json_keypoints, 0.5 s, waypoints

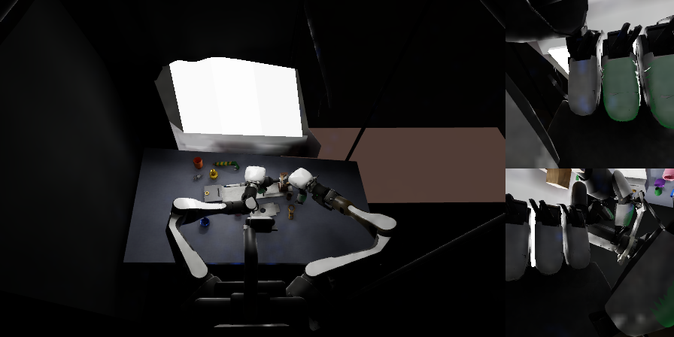R 448 -171 120, -11 56 -82, -86 -47 -21, 90, tips 25 133 71, 28 16 79, 19 75 5, 35 73 -7, 50 72 -24. L 514 -33 91, 32 -68 -66, 93 10 34, 51, tips 37 -117 67, 38 -40 71, 19 -76 8, 34 -74 -5, 46 -74 -24. Camera -182 24 1294, 54 -1 -84, 0 -100 1
{"right": {"points": [460.9, -237.9, 218.9, 495.1, -144.6, 131.8, 400.6, -196.7, 108.9], "thumb": [24.6, 132.8, 70.6], "index": [27.7, 15.7, 78.6], "middle": [19.2, 75.3, 4.9], "ring": [35.2, 73.0, -7.2], "little": [49.7, 72.1, -24.1]}, "left": {"points": [476.3, 48.2, 171.2, 547.5, -29.5, 103.6, 480.9, -36.6, 79.2], "thumb": [37.2, -116.6, 67.1], "index": [38.5, -40.1, 70.9], "middle": [19.1, -75.9, 8.0], "ring": [34.1, -73.5, -5.4], "little": [45.9, -73.7, -24.1]}}

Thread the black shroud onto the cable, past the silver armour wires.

{"right": {"points": [460.4, -237.9, 219.1, 496.9, -144.0, 132.3, 398.7, -198.0, 108.3], "thumb": [24.7, 132.1, 70.7], "index": [27.9, 16.4, 78.6]}, "left": {"points": [478.8, 28.7, 170.9, 546.6, -49.9, 102.5, 485.8, -56.2, 80.3], "thumb": [37.3, -116.7, 67.0], "little": [45.8, -73.7, -24.1]}}
